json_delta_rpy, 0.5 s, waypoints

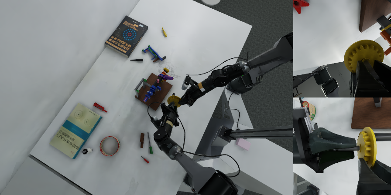R 254 -8 116, 36 54 -76, 8 -83 -56, 12. L 280 33 114, 8 -83 -56, 80 -28 53, 22. Camera 321 237 876, 13 -22 -97, -87 -49 0

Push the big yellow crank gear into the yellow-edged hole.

{"right": {"position": {"x": 0.6, "y": -2.6, "z": -0.3}, "rotation": {"roll": -0.2, "pitch": 0.0, "yaw": -0.2}, "grip": 0.00}, "left": {"position": {"x": -2.9, "y": 30.1, "z": 19.9}, "rotation": {"roll": 0.0, "pitch": 0.1, "yaw": 0.0}}}
